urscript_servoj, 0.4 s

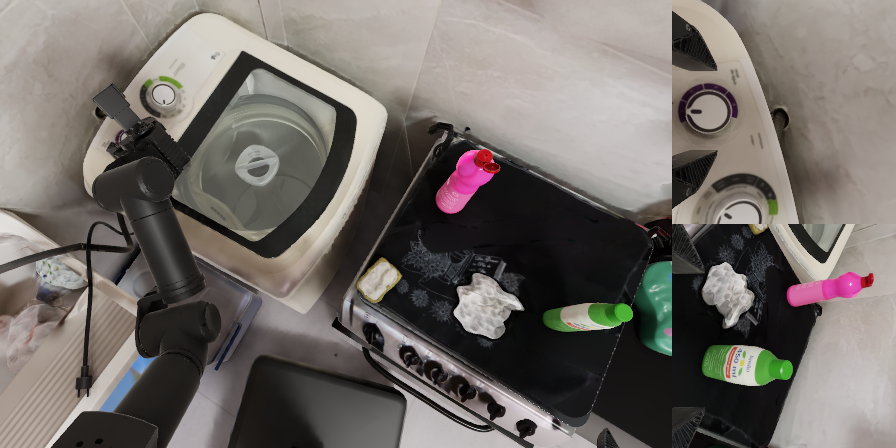R joints 32 -24 -80 -153 -19 73 79, 268 -445 246, 77 29 -57, 36 -93 1, 108. L joints -39 6 30 -87 20 62 56, 541 599 84, 27 73 -62, 91 -41 -9, 73. Camera 246 20 899, 27 8 -96, 28 -96 0
servoj([0.5509, -0.4116, -1.3926, -2.6693, -0.3263, 1.2823, 1.3723]) # right
rq_move(0) # right
servoj([-0.6725, 0.1080, 0.5206, -1.5143, 0.3442, 1.0800, 0.9836]) # left
rq_move(82) # left

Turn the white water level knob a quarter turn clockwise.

servoj([-0.6612, 0.1698, 0.4992, -1.3338, 0.3451, 0.9245, 0.9111]) # left
rq_move(80) # left
